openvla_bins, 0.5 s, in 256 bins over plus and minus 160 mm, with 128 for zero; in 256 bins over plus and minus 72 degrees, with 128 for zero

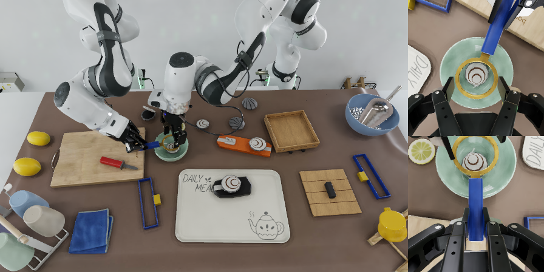R -222 33 964, 48 42 77, 24 78 -57, 20. L -122 13 978, -18 66 73, -56 -68 48, 71. Camera 891, 1 -58 -81

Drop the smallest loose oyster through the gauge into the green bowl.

128 128 128 128 128 128 1 145 105 115 128 125 125 204
